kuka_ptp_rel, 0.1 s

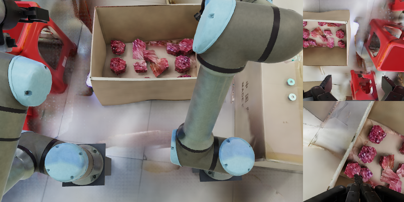R joints 77 -59 100 -132 -90 -37, 629 -269 400, 0 0 -100, -42 91 0, 0. L joints 72 -127 112 -103 -82 -16, 368 322 814, 48 0 -88, 0 100 -1, 87. Camera -47 4 1377, 29 -1 -96, -4 -100 0

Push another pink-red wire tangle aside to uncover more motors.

R: PTP_REL {A1 1.79, A2 3.50, A3 -1.34, A4 -1.96, A5 0.00, A6 5.24}
L: GRIP(87.6)
